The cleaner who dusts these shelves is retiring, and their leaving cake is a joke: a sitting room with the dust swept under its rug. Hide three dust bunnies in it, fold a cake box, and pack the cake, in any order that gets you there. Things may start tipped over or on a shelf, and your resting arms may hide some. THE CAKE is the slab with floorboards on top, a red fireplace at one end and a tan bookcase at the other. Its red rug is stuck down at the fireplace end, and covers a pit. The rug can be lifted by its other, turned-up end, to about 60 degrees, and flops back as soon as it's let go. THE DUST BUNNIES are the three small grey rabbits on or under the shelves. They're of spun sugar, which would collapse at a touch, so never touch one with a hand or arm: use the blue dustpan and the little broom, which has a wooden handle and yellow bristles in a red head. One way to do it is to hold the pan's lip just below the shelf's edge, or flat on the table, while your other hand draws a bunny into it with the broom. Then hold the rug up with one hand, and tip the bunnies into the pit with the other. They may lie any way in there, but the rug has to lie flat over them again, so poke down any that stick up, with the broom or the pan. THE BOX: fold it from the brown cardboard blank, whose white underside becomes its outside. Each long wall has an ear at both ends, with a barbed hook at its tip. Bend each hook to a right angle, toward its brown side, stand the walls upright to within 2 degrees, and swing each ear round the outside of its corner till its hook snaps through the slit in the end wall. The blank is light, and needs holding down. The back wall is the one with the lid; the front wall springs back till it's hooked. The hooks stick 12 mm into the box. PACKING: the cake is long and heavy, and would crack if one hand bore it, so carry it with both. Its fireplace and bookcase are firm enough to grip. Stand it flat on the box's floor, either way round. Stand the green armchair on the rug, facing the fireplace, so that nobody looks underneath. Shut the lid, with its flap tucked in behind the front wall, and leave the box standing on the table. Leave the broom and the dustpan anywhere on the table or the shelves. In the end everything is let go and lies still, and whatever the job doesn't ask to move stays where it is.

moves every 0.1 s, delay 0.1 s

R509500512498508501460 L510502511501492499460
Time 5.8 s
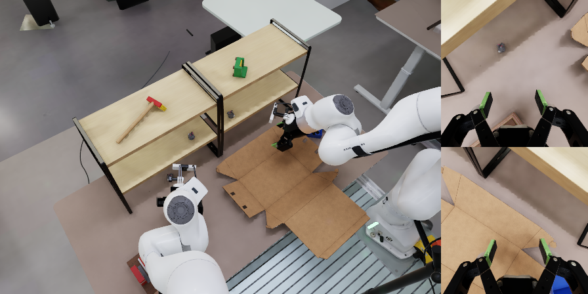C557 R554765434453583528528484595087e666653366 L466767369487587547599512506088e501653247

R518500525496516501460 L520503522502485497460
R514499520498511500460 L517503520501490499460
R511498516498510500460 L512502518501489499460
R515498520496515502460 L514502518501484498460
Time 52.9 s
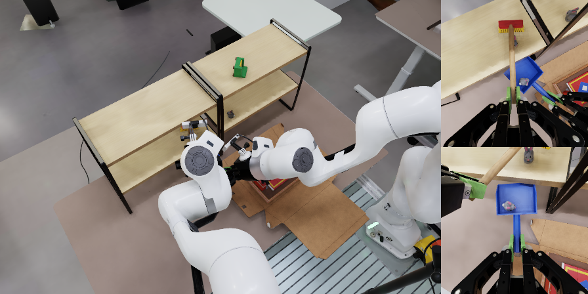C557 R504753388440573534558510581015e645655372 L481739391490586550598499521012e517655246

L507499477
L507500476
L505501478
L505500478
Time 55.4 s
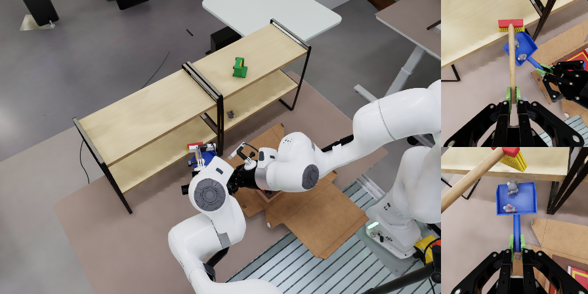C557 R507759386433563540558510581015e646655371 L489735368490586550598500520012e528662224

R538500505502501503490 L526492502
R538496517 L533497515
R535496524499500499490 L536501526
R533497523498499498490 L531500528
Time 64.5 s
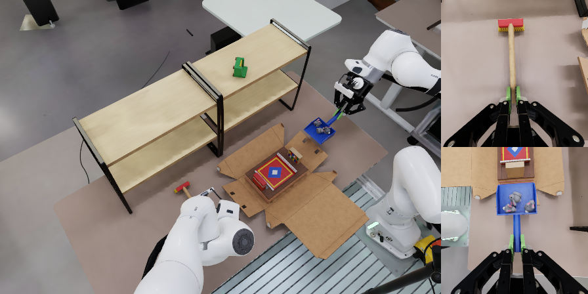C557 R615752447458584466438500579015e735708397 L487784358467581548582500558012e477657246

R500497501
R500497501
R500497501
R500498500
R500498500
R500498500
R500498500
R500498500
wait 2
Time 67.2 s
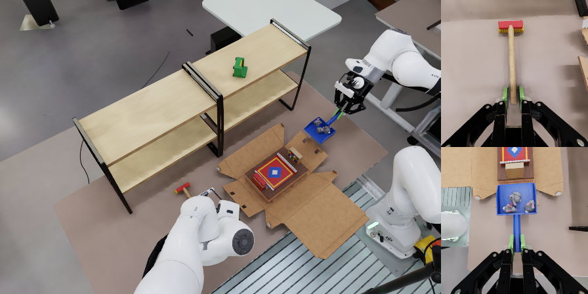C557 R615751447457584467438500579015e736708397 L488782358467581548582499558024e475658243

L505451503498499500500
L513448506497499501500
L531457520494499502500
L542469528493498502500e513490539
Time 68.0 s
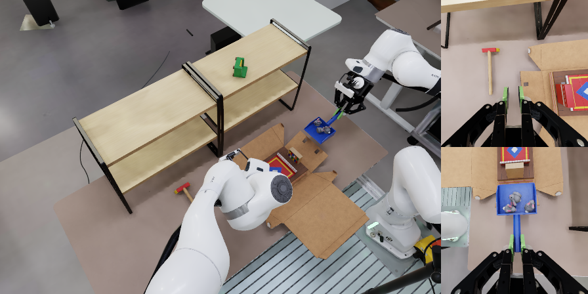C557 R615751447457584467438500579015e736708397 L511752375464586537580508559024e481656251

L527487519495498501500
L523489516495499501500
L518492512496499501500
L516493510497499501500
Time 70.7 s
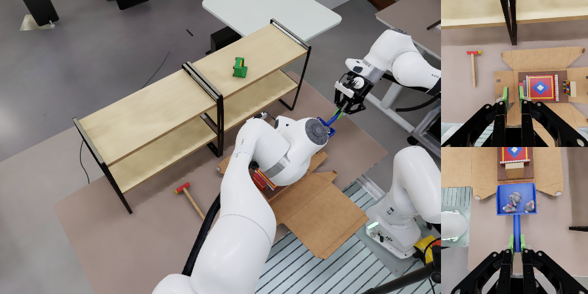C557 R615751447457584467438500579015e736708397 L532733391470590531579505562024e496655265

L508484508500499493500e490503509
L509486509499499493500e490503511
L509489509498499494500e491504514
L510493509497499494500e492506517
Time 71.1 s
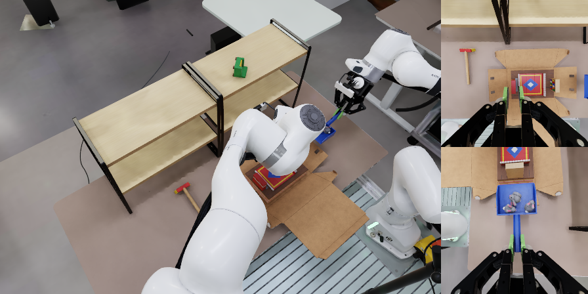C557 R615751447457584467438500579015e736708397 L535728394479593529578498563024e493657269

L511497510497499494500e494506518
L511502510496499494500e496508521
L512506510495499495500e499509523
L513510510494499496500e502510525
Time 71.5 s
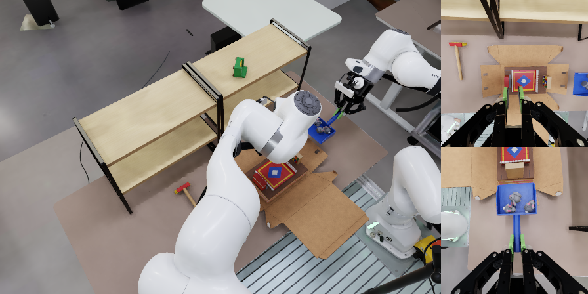C557 R615751447457584467438500579015e736708397 L540729398487596523577495564024e491660277

L514514511494499497500e506511526
L516518510494500498500e510512526
L516521509493500500500e514512525
L517523508493500501500e518513525
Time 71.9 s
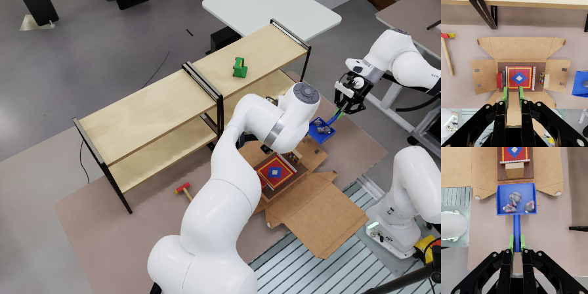C557 R615751447457584467438500579015e736708397 L546737401489599513576500565024e494664287

L518524508494500502500e521514524
L518524506495500503500e524513520
L518523504495500505500e527513518
L520521503496500506500e530514515
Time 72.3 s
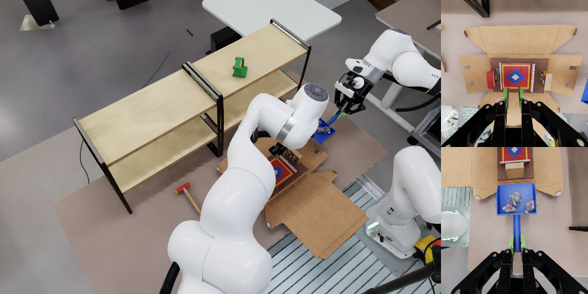C557 R615751447457584467438500579015e736708397 L554749402484599505576509564024e504670296

L519518503497500506500e530514513
L519516502498501506500e530513509
L518512501499501507500e531512506
L519509501500502508500e531511503
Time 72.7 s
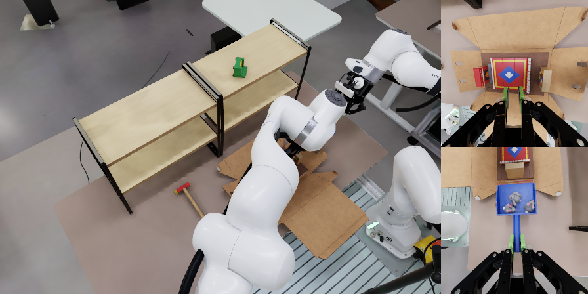C557 R615751447457584467438500579015e736708397 L563757402474597502576519562024e516675300

L519506501501502507500e530511500
L518503500502502507500e528510498
L516500500502501506500e526508496
L516497499502501506500e524508496
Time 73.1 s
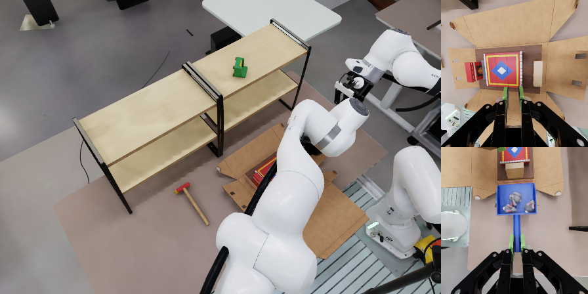C557 R615751447457584467438500579015e736708397 L571759401464593505575526560024e528679299

L516496499503501505500e521507495
L514496499503502504500e517505495
L511495499503501504500e514504495
L509495500502501503500e512505496
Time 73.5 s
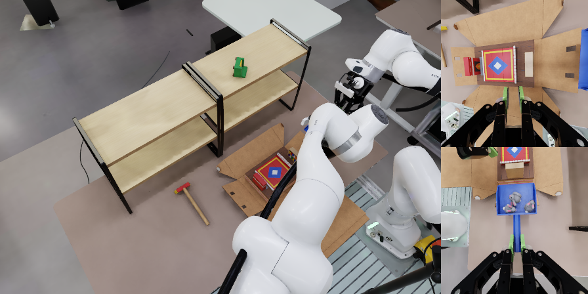C557 R615751447457584467438500579015e736708397 L577757400458590509575529560024e535681297

L507496500e509504498
L504497500e505502498
L500498501e501501500
L499500502
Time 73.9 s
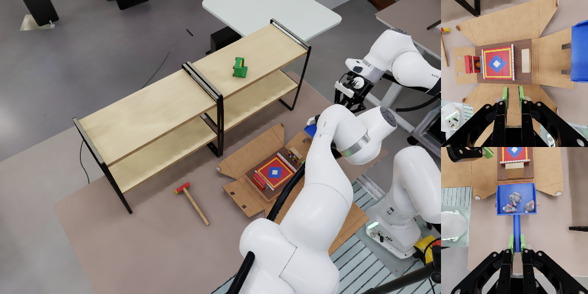C557 R615751447457584467438500579015e736708397 L579756400457590510575529559024e538682296

hold
hold
hold
hold
hold
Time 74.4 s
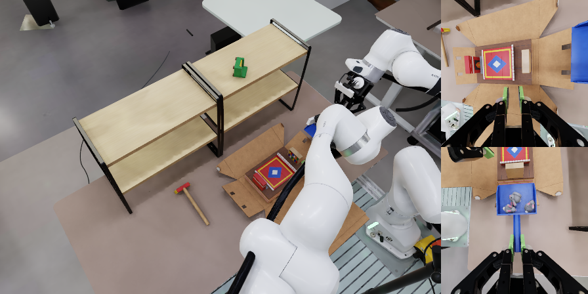C557 R615751447457584467438500579015e736708397 L579756400457590510575529560024e538682296

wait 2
L496510501
L492520502
L490526503
L491523503
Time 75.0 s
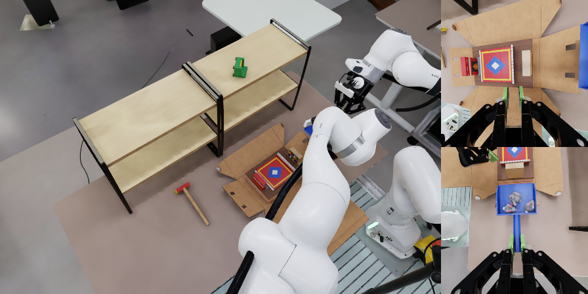C557 R615751447457584467438500579015e736708397 L576763401457590510575529559024e538683297

L492518502
L492516502
L493513502
L494511502
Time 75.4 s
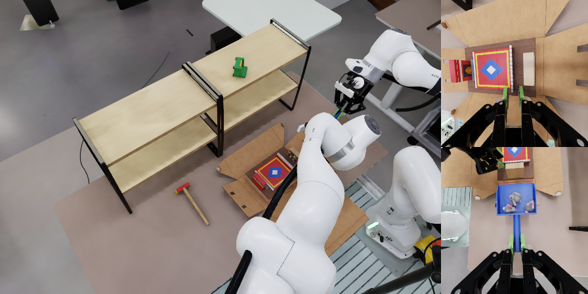C557 R615751447457584467438500579015e736708397 L573770402457590510575529559024e537683298

L495509501
L495508501
L497504501
hold
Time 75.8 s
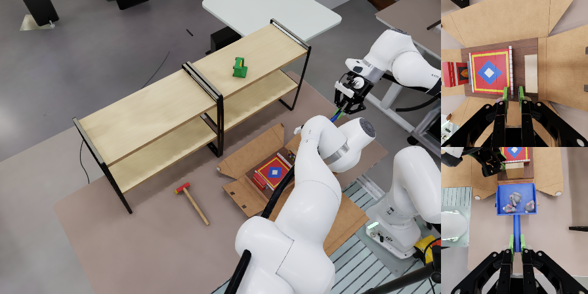C557 R615751447457584467438500579015e736708397 L572773402457590510575529559024e536683298

hold
hold
L500499500501500501477
L500500500501500501477
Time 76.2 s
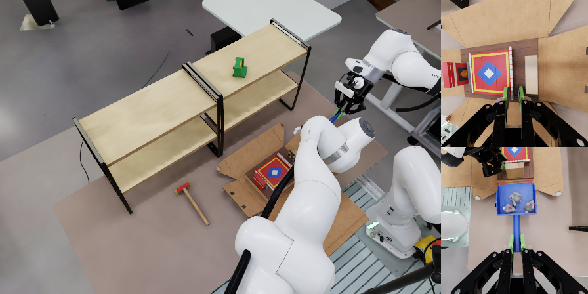C557 R615751447457584467438500579015e736708397 L572773402457590510575529559020e536683298

L500500499500500500481
L500500500500500500490
L501501501500501499495
hold
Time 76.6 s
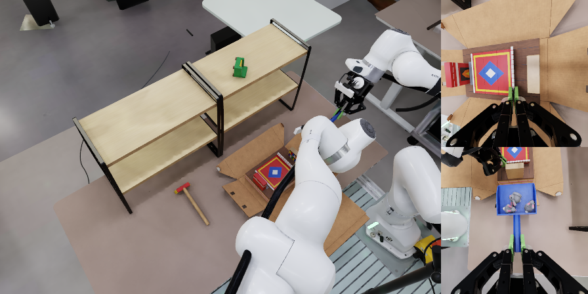C557 R615751447457584467438500579015e736708397 L571773402456589510575530559005e536683298

hold
hold
hold
hold
hold
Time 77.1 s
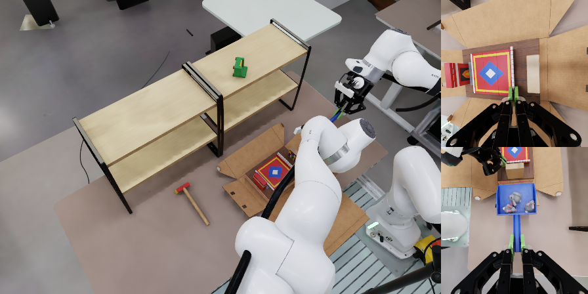C557 R615751447457584467438500579015e736708397 L571773402457589511575529559005e536682297

hold
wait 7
L500495500505500494495
L499489499509500488495
L496485496512500485495
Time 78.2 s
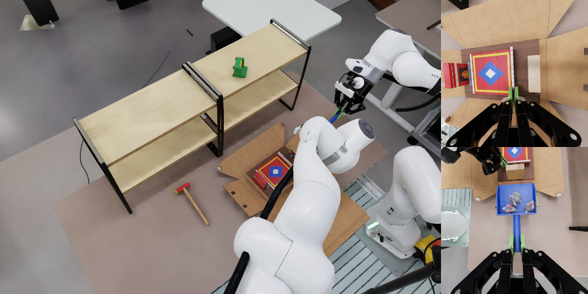C557 R615751447457584467438500579015e736708397 L572770403465592517577518561005e533678294

L494486494511500486495
L493490493510500487495
L493489493510500487495
L492487492510500487495
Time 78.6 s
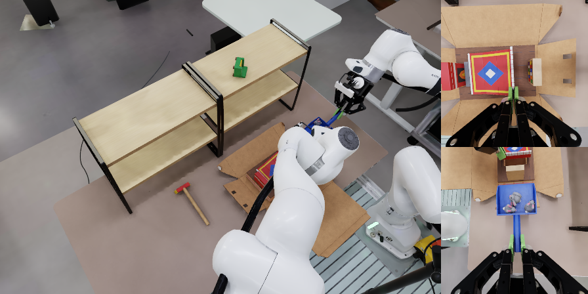C557 R615751447457584467438500579015e736708397 L571764402484593532579492561005e522666284

L492488492510500486496
L491488491510500486496
L490487491510500486496
R489500491 L489487490510499487496
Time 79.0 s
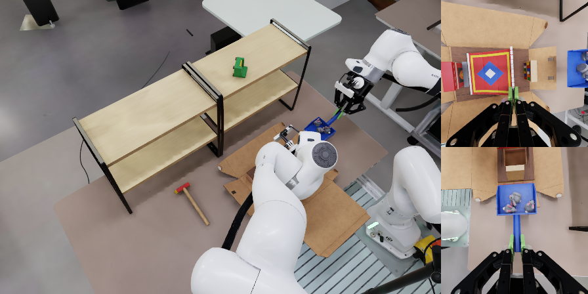C557 R615751447457584467438500579015e735708398 L568757400504588547574466558005e513659274

R478501481 L489489490510499487496
R471502475501500499490 L489490490511500487496
R472502477 L488490489511500486496
R475501479 L487490488511500486496
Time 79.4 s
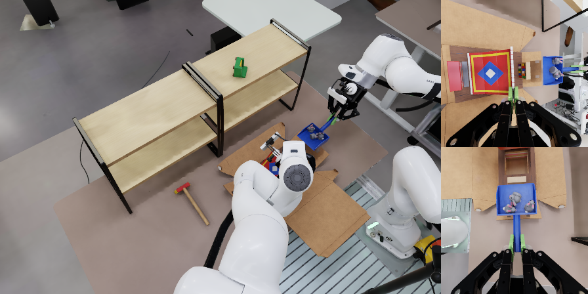C557 R605752439458585467438500578015e733706400 L563752396521577561564442551005e507656267

R474501478501501499490e491486506 L487491488510500487496
R473501477e489483507 L487493489510500487496
R473501477 L487494489510501487496
R474501477 L492498493506501492496
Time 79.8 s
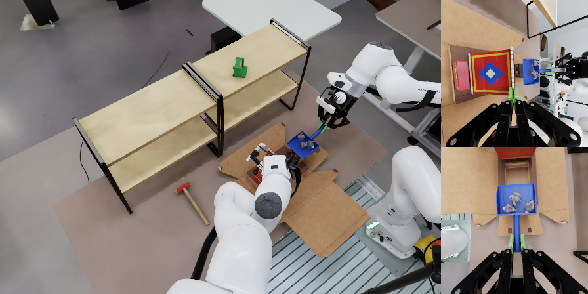C557 R594752429459586468439500579015e729700403 L558748392535560572550423540005e504655264

R474501478500500499490 L498501497
R477498481505500494490 L502503501
R479495484510500489490 L501502500
R485493489512500486490e465455500 L501502499
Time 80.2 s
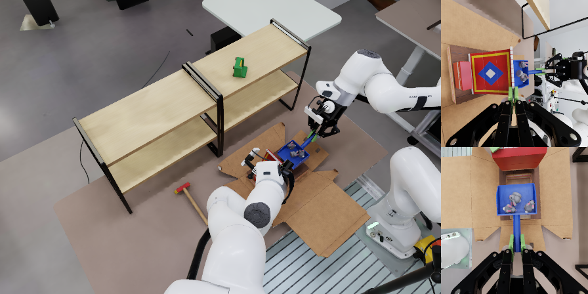C557 R585752421466591474438499579015e721692407 L557747391536558573549422538005e503655264

R491493494511500486490e465458496 L501502499
R494492496510501486490 L501502499
R493492495510501486490 L501502499
R492494495511500486490 L501502499
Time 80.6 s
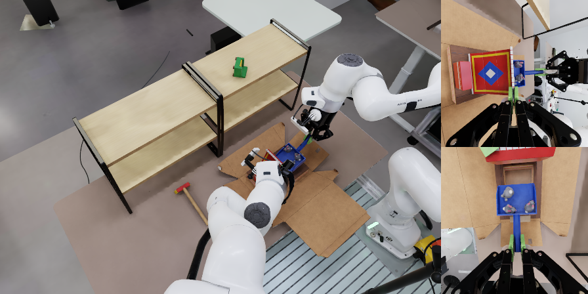C557 R582750418487599490438500579015e706675405 L557747391536558573549422538005e503655264

R491494495511500486490 L501502499
R493493495511500486490 L501502499
R492493495511500486490 L500502499
R490492495509501486490 L500502499
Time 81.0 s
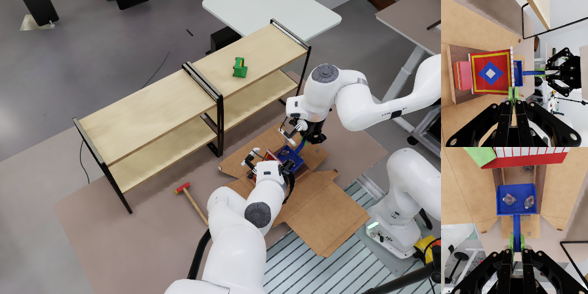C557 R579748416508599507438499578015e689664400 L557747391536558573549422538005e503655264

R490492495507501487490
R491492497505500490490
R493493498504500493490
R495495499502500495490
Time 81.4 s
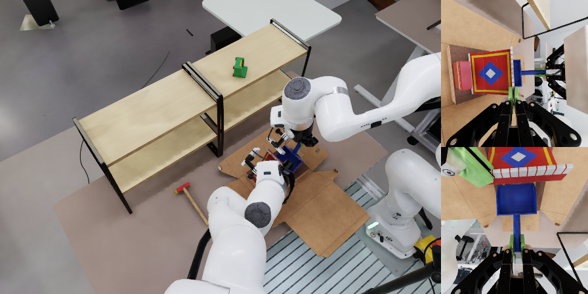C557 R575745414523596516438502579015e673657393 L557747391536558573549422538005e503655264

R495495499502500495490
R495495498502500494490e480494485
R495495498503500494490e479495484
R495495498503500495490
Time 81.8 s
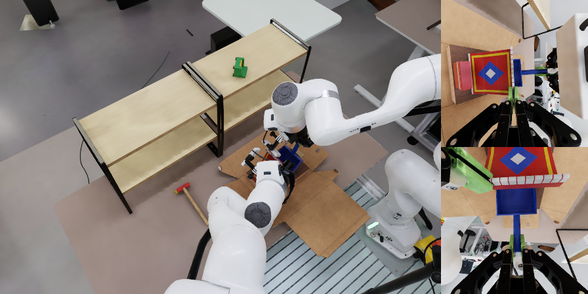C557 R573744413531593519438504579015e666655389 L557747391536558573549422538005e503655264

R498496500
R500498501
hold
hold
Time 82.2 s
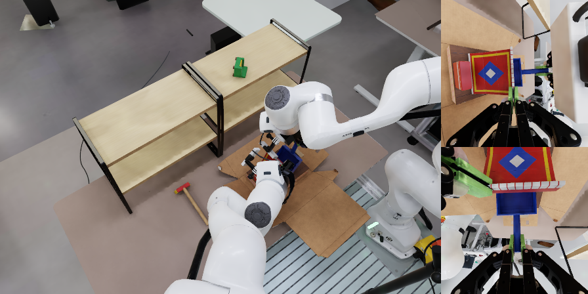C557 R572743413533592520438505579015e663655387 L557747391536558573549422538005e503655264

hold
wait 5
R510497507496500507490
R519494513492500514490
R528495520489501519490
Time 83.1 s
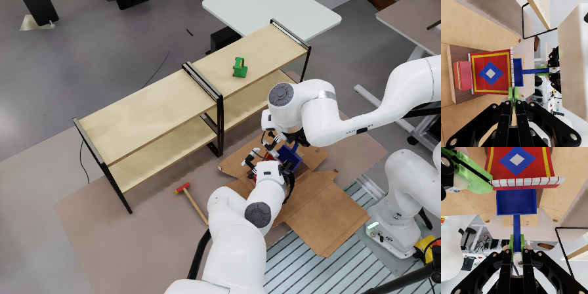C557 R575741416524596514438504579015e673658391 L557747391536558573549422538005e503655264

R528498519491501518490
R523504518491500516490
R523505520490499516490
R524507523489500515490e553533501
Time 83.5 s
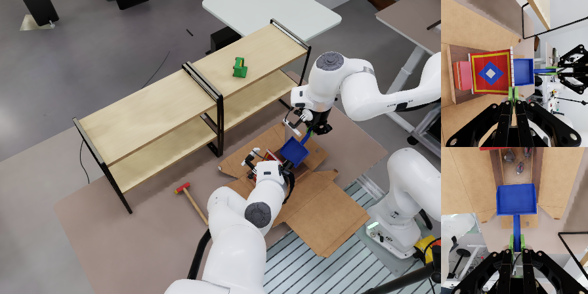C557 R586742424499600499438500579015e701670401 L557747391536558573549422538005e503655264

R523508521489500515490e546532497
R518508517491500512490
R515506514492500511490
R512504512494499508490
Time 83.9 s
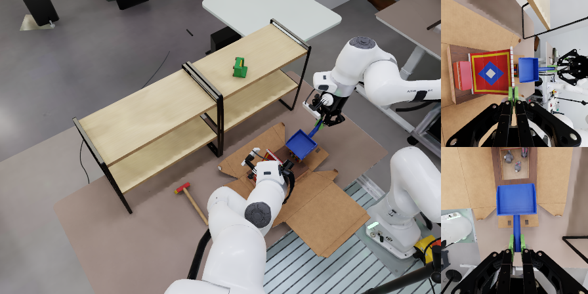C557 R595745432480597484439500579015e718683401 L557747391536558573549422538005e503655264

R511504511495500507490
R509503509496500506490
R508503508496500506490
R507502507497500505490
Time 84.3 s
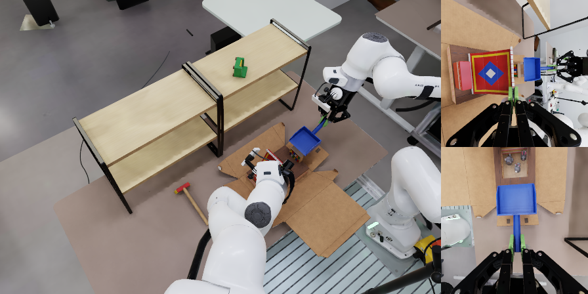C557 R599746436471593478438500579015e724690401 L557747391536558573549422538005e503655264

R506502506497500504490
R503500503
hold
hold
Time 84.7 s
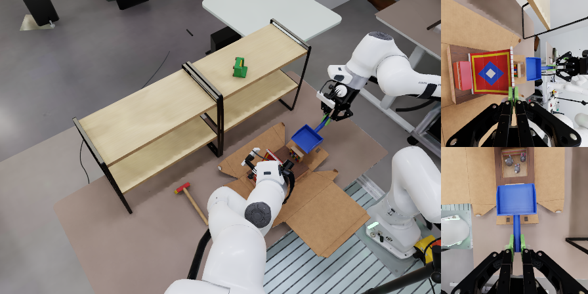C557 R601747437468591475438500579015e727693400 L557747391536558573549422538005e503655264

hold
hold
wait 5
R502482505500505500490 L504504502496500504496
R505465509500510499490 L508506506492500509496
